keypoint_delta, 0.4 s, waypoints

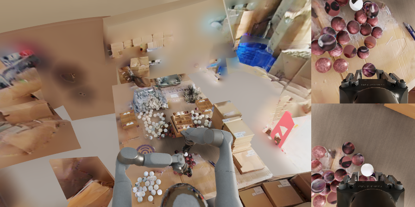R 241 1255 623, 0 100 0, 83 0 56, 42. L 240 1256 434, 41 91 4, 91 -40 -13, 36. Camera 1310, -2 71 71, 100 2 0

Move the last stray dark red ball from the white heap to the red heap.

R502511500503500503496500498 L500510499489505502509496499
